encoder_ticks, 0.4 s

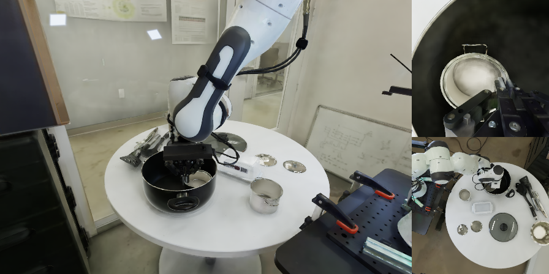R joints 26 46 1 -108 -2 154 56, 542 285 48, -1 1 -100, 45 89 1, 4. Camera 33 553 502, 74 -51 -45, -55 -83 3
2342,2576,2063,819,2022,3799,2682,4

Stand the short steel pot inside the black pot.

2348,2605,2058,846,2016,3802,2684,0
